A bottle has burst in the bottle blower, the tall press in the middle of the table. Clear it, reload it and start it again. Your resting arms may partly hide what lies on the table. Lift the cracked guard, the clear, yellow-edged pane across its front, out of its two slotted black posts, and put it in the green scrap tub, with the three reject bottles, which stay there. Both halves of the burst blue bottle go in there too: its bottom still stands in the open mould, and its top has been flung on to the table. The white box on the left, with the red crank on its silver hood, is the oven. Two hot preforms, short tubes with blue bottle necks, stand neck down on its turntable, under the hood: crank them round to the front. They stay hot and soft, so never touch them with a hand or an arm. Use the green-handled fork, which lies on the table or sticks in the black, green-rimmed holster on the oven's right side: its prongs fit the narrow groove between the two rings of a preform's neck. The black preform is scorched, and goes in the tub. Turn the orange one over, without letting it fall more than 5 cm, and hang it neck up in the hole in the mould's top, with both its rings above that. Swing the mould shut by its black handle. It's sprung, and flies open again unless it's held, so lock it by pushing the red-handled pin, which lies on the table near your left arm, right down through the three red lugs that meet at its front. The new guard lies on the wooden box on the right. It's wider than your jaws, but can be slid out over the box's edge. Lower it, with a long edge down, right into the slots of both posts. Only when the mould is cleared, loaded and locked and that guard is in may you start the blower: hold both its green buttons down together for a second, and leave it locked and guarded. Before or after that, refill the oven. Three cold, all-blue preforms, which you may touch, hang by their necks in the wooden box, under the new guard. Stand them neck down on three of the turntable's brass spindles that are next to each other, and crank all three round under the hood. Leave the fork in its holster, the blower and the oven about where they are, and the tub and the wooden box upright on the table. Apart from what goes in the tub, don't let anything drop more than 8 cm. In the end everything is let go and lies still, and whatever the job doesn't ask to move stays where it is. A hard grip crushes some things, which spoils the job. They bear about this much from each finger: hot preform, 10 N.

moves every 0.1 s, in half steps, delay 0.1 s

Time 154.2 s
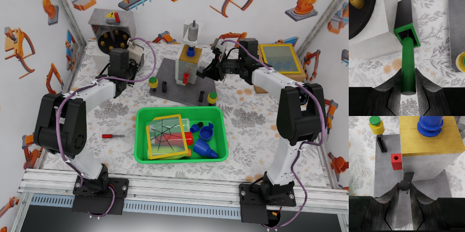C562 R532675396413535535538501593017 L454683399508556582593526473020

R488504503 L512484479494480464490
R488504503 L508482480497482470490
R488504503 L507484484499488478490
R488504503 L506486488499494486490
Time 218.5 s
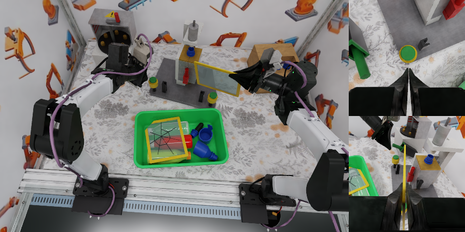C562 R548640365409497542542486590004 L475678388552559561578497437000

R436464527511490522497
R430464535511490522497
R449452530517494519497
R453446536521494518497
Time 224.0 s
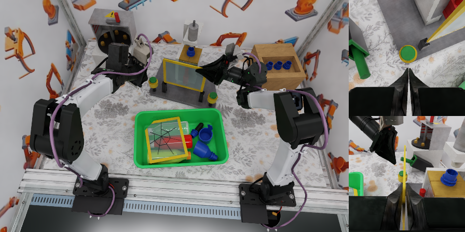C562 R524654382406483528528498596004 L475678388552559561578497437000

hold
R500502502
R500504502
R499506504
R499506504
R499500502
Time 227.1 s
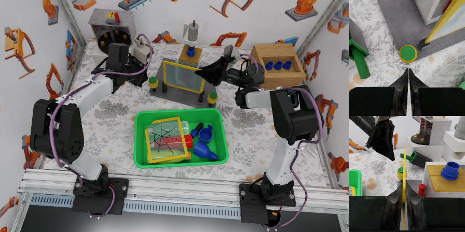C562 R523658383406483528529501596004 L475678388552559561578497437000

R500532498506500499497
R499544496505500497497
R501552498505502497496
R501554496505502497497
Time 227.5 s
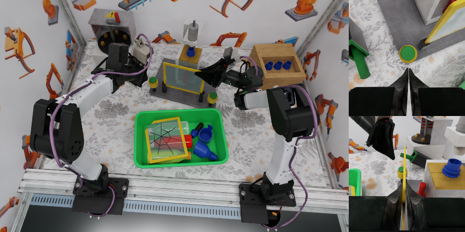C562 R523661384406482528528501596004 L475678388552559561578497437000

R501550496505502495496
R503554497503502493496
R503552497503504493496
R503554497500504492496
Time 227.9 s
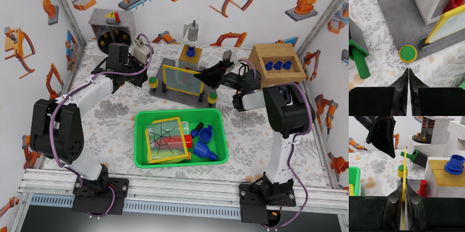C562 R523664383406480526527500596004 L475678388552560561578497437000

R503556497500504492496
R505554497498504492496
R505556497498504492496
R503556495498504492496
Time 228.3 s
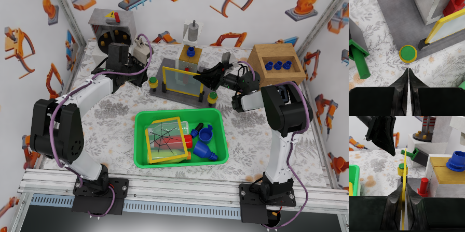C562 R522666383405481526527500596004 L475678388552560561578497437000

R505554495498504492496
R505554495496504493496
R505554497496504491496
R505552495496504491496
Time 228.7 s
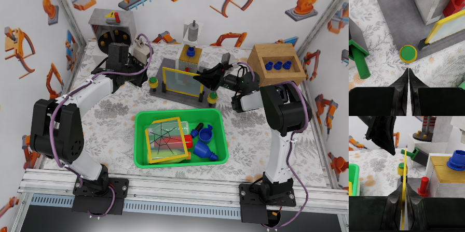C562 R522666383405480526527499596004 L475678388552560561578497437000

R505552497496504491496
R505552497496504491496
R505552495496504491496
R503550497494504491496
R504542499494502493496
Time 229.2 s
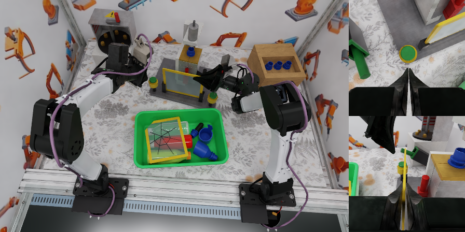C562 R523668383406481527528499596004 L475678388552560561578497437000

R502526500495500495496
R502514500
R502514500495500497497
R502514500495500497497
R502514500495500497497
R502514500495500497497
R502514500495500497497
R502514500495500497497
R502514500495500497497
R502514500495500497497
R502514500495500497497
R502514500495500497514 L494508499495494503500
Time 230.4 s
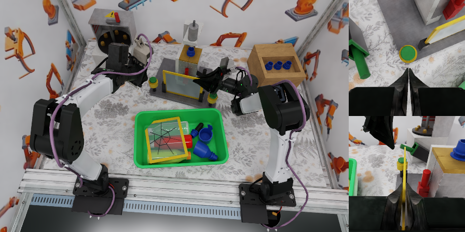C562 R523671383406482527528498596004 L475678388552560561578497437000

R502514500495500497500 L488518501490486509500
R502512500491498498510 L487522505485476514500
R499502496490498500500 L489522513479468517500
R501498494490496500512 L500512518477464518500
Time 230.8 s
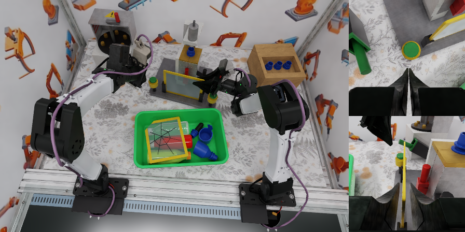C562 R523674383405485529529498596017 L473680388546564562581498442000

R500500492488494501512 L503506522477460518500
R527492482487494487509 L508500525477460516500
R551486474484494475500 L512500524478460511500
R568478466482498465500 L513498522483468506500
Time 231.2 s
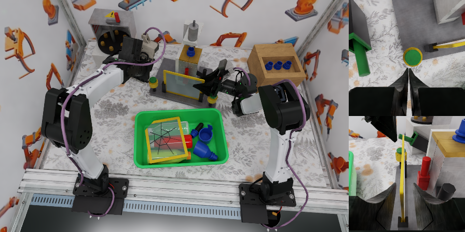C562 R525678383405491530530504595028 L476680392532573561589499454000

R564458465488498466500 L511496514488476503500
R545472463487494470500 L508496508492482500500
R530498462480500468496 L503496505496488501500
R523508468477506464500 L503498503496492501500
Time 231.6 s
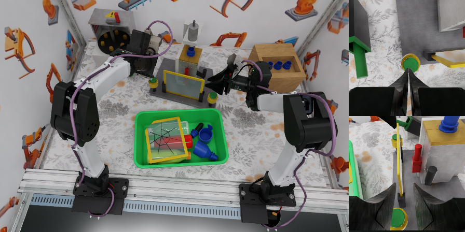C562 R536675381407509534535505594028 L478680395526576560593498463000

R516488480485514460492 L502500501499494502500
R513466493493518459495 L503498503
R509462496493520461492 L503498503
R507468494491520461495 L503498503
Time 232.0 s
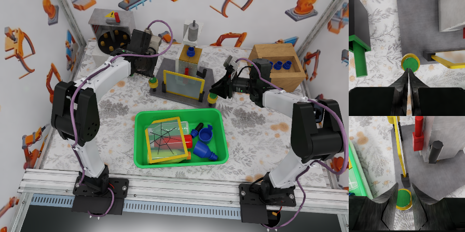C562 R540679378413532538543509590020 L478680395525576560594497465000

R506472492487522462492 L503498503
R509470494487524462495
R507462496489526461494
R510458498491526463500
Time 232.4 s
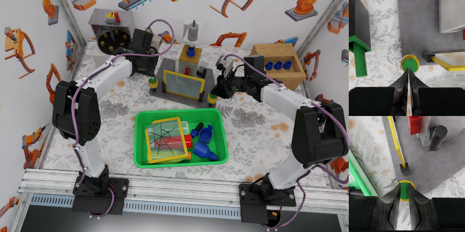C562 R541682376427554541554509584011 L479679395523576560594498466000

R512458497492528465500
R514460497490528465500
R512460497492526475500
R504460501494522483492
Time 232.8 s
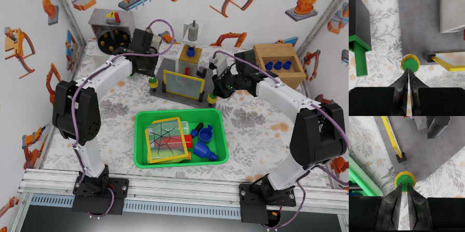C562 R543682375444571543563503578008 L479679395523576560594498467000

R501466504495520487492
R495468505499516494500
R490468509500512500500
R488474509501510504500
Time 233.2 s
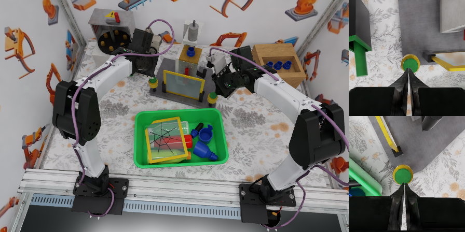C562 R545681374455578543568499573000 L479679395523576560594498467000

R486470511503508505500
R483468514506506507500
R479466515506504509500
R480470513506504509500
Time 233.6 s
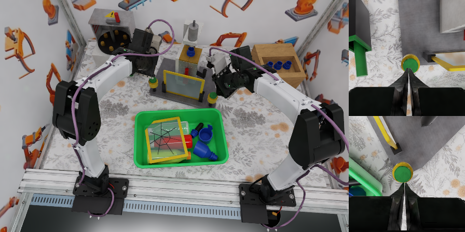C562 R546681374457579543570499572000 L479679395523576560594498467000

R488480509504502507500
R493490504
R495490503
R495490505
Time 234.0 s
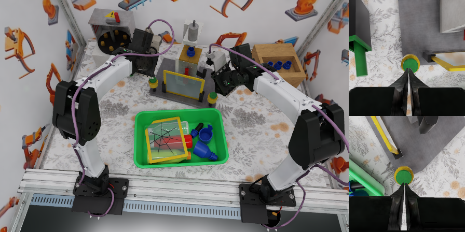C562 R544679375456578545571500571000 L479679395523576560594498467000

R495492505
R497492503
R497494503
R497496503
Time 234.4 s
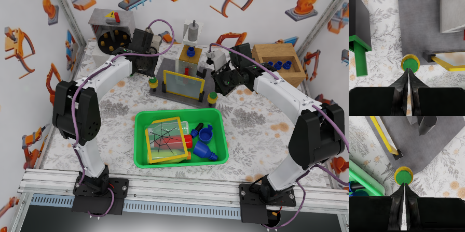C562 R544678375456577545571500570000 L479679395523576560594498467000

R497496503
R497496503
R499496502
hold
hold
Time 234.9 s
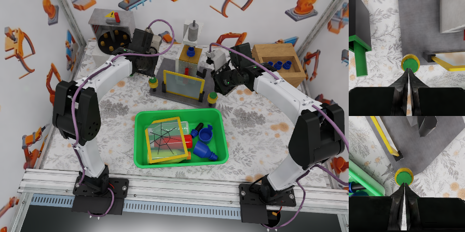C562 R543678375455577545571500571000 L479679395523576560594498467000

hold
hold
R499502504504500499500 L503502505501500498500
R496506511506500501500 L505504511503500497500
R494520512 L507518513
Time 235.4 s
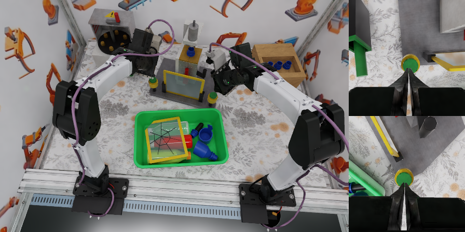C562 R543678376454576546570500571000 L479680395523577560594498467000

R496536507504500501500 L507528515505500497500
R498542500 L505524511505500497500
R502554489493500497500 L503530503
R501552487491500498500 L499536496
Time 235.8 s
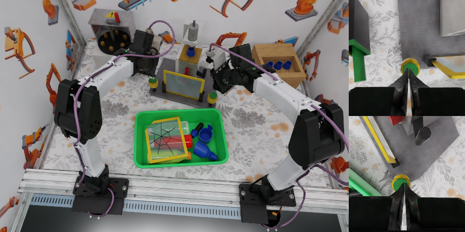C562 R542678378453573550570498571000 L479681397523575561594498466000

R503556485491500496500 L499540494498500500500
R504560483489500496500 L499538494
R502558483489500496500 L499530496
R504558481487500497500 L498530492
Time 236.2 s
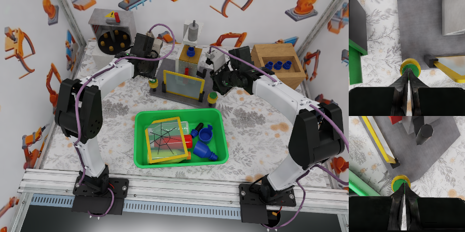C562 R542680378452572550570497571000 L479685397523576561594498466000

R504558481487500495500 L498532490498500500500
R503558479487500495500 L498530490
R503554479487500495500 L497528488
R503550479487500495500 L497528486
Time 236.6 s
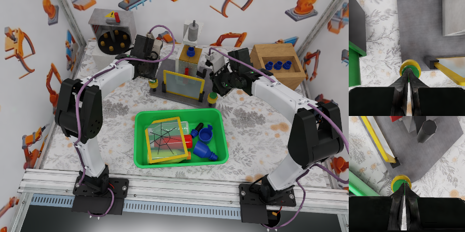C562 R542682378452573549570498571000 L479686397523575562594498466000

R504546481489500496500 L497526486
R504544481489500496500 L497526486494500501500
R504544481489500496500 L496526484494500501500
R504542481489500496500 L496524484494500501500
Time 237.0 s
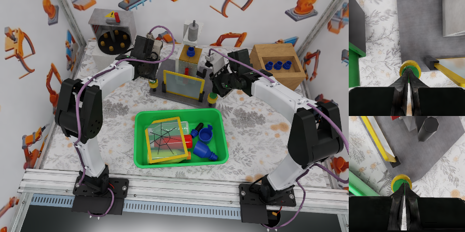C562 R542683378453573549570498571000 L480686397524575562594498466000

R503536485489500496500 L497520486492500502500
R502526489491500498500 L495518487493500504500
R502522489491500498500 L494518485493500504500
R501520487493500497500 L494518485493500504500
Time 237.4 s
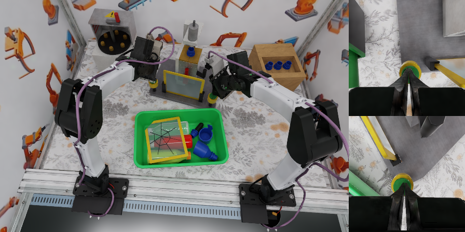C562 R543686377453574548570499571000 L480687397524574563594498466000

R501518487493500497500 L496518484492500502500
R502518489493500497500 L496518484492500502500
R503518487493500497500 L496518484492500502500
R503518487493500497500 L494518485493500504500
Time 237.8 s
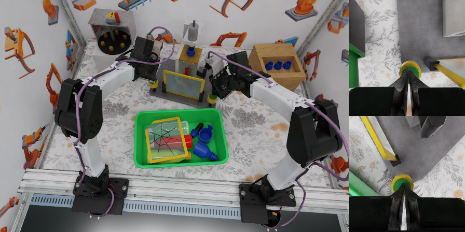C562 R542686377453574548570499571000 L480687398524574563594498466000

R504516489493500497500 L494518485493500504500
R503516487493500497500 L494518485493500504500
R503516487493500497500 L496518484492500502500
R503516487493500497500 L496518484492500502500
R503516487493500497500 L496518484492500502500
R503516487493500497500 L496518484493500504500
R503516487493500497500 L494518485491500504500
R503516487493500497500 L494518485491500504500
R503516487493500497500 L496518484490500502500
R503516487493500497500 L496518484492500502500
R506518482489500496500 L493520479489500505500
R509520475487500495500 L490522474485500506500
R511500467484500493500 L488502466483500506500
R513480460480500492500 L484480458479500509500
R514442462480500492500 L489440460481502506500
R512406464482500494500 L491404463482502504500
R522386489493506497514 L499382478494500493514
R530376516507510503506 L508360500510498481506
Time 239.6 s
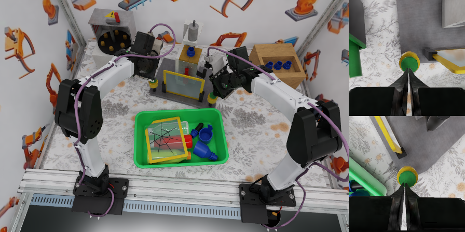C562 R543681373455580541570503571001 L479682394522580556594498466001

R550392540515516505506 L510380500514494472506
R570410554520522506500 L509392494517492465500
R582422563522526507500 L508396492520490461500
R557430551520520506500 L505412495517492467500
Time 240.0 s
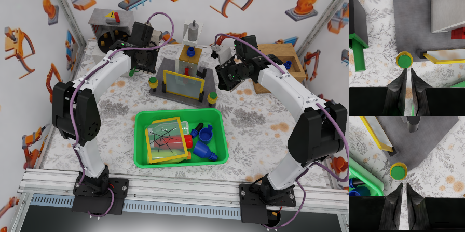C562 R551674378459579545576503565006 L481671393528576559594490468006

R555428553522520505506 L502420500519490465500
R563428557524520505506 L501424504520488461500
R579432566524526505500 L500422500519486459500
R569434560524522505500 L501416506521490464500
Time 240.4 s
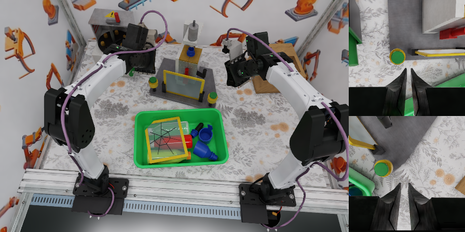C562 R558673381462579549581503559011 L482670390533573560594480473006

R568434562526522504507 L504410509524490464509
R569430566527522502507 L501414506522488462509
R581428576529526501500 L498418499521486458506
R572426570529524501500 L497418503521490464500
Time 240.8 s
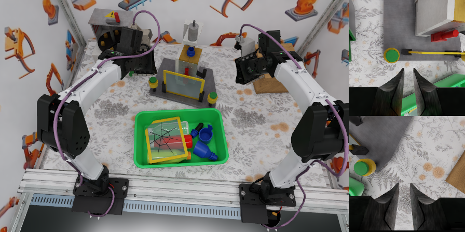C562 R569673385467578553586503550018 L483667388538567564592469477015

R575426567529524500506 L497414503522490464505
R579426568529526500506 L499412502522488462505
R593426575528530498500 L497414497522486460500
R581428566528526498500 L497416503521490466500
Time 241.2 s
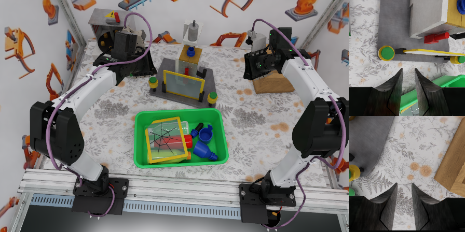C562 R580672392472577558592503539023 L482665386543561567588456484019

R581428566528526496506 L497414505523490466505
R585426565528526496506 L497414503522488462505
R599424574530530495500 L495416495522486460500
R589426564527528494500 L496416499521490466500
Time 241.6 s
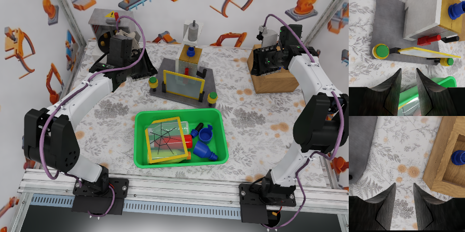C562 R588672396477576561595504531028 L482663384545555570584447488024

R588426562527528494506 L494410501525488466505
R589426566527528494506 L492410502524486462505
R598426570529530493500 L489416496524484460500
R604436577529532493500 L488408494524480453505
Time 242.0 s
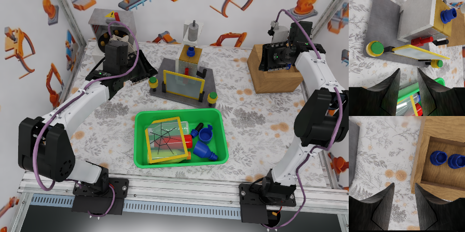C562 R598672402483574565598504521034 L482661382546549574578438492028

R600448579531530493500 L488402493527476449505
R573468577527522492500 L487396489528474444508
R550484573525516492500 L487392489528474442506
R535482562523512493500 L485390489529472440508
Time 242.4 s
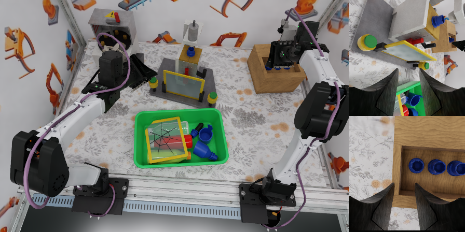C562 R607677409489573567599505511034 L482659377547538579564423498036

R529470555523510493500 L485392489529470440505
R531456544522508491500 L483394488527470438508
R531456536519508492500 L486392485527470438505
R530456530517508492500 L486390483529470438508
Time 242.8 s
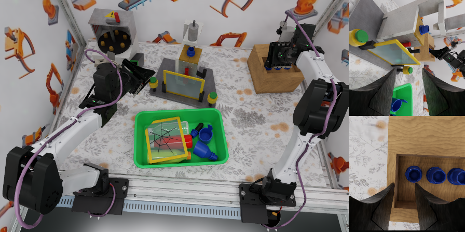C562 R608680413489571569599505510034 L480655374544525586544410504046

R529456528516508490500 L481392482528468436505
R529456526516508490500 L478396483526466436508
R529458526514508491500 L476398483527464438505
R526458525515506493500 L503410479522472446510
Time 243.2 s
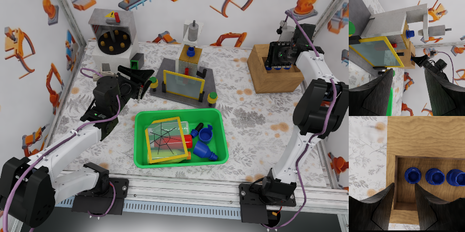C562 R609680414490571570599505509034 L481651369537513592521402505055

R519460520513504493500 L529422475518480455507
R513464513511502495500 L523428482517484465500
R510474506507502496500 L526436490515486474508
R506482501 L528446496512486481508
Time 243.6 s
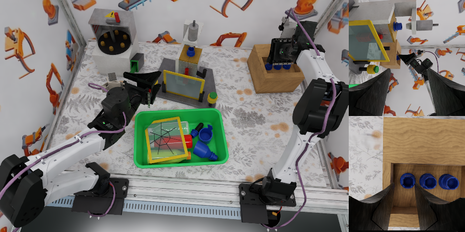C562 R610677417493568573600501508034 L489647364535505594506400504065

R504486499 L537452493510490483505
R502486500 L534444494513492485500
R500486498 L521430501516488482500
R500486498 L513424505516488482500
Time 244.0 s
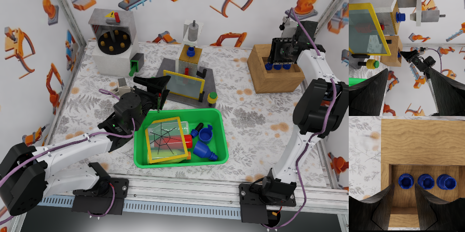C562 R611677417494567574600501507034 L497651361535508593507400506071

R500488498 L512420507516490482500
R500488498 L508416508516490480500
R500488498 L508416508516492480500
R498488499 L508420506516492480500
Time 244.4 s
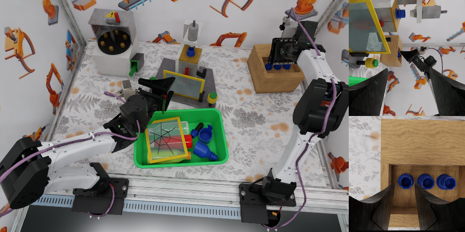C562 R611677417494567574600501507034 L500651360534508594507400506071

R498488499 L510424506516494482500
R498490499 L510424506514494482500
R498494499 L506422509514494482500
L500420510514494480500
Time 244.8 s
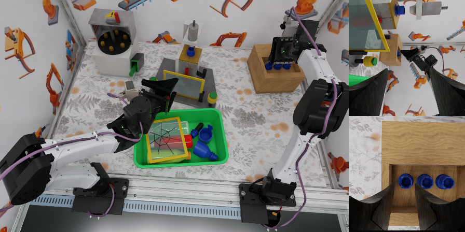C562 R611675417494567574600501507034 L503651359534507594507400505071

R500504500 L496424511514494482500
R500506500 L494426510514494482500
R500506500 L494428510514494482500
R500506500 L494428510514494482500
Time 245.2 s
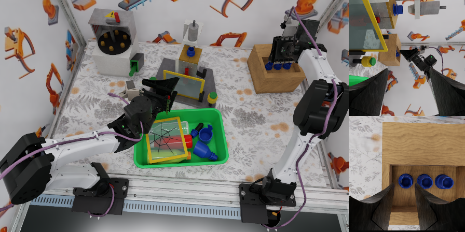C562 R611675417495566575600500507034 L503650359534506594506400504071

R500506500 L496436509511494485500
R500506500 L495456505507496488500
R500506500 L496478501505498495500
R500506500 L496496499
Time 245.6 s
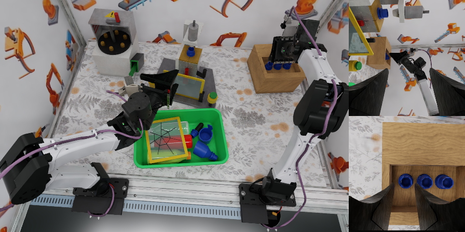C562 R611675417495566575600500507034 L503641361531499595499400499071

R500506500
R500506500
R500504500
R500504500 L498504499
R500504500 L498504499
R500504500 L500504498
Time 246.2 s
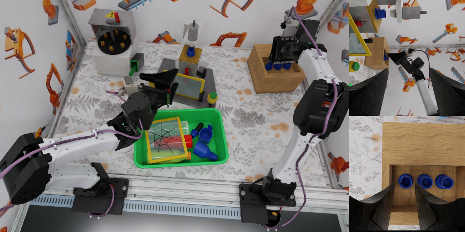C562 R611675417495566575600500507034 L503640361531498595498400498071

R500504500 L500506498
R500504500 L500506498
R500504500 L500508500
R500504500 L502508500
R500504500 L502508500
R500504500 L502508500
R501508506 L500508500
R505514511502500500500 L500508500
R506526515 L500508500
R506538517 L500506500
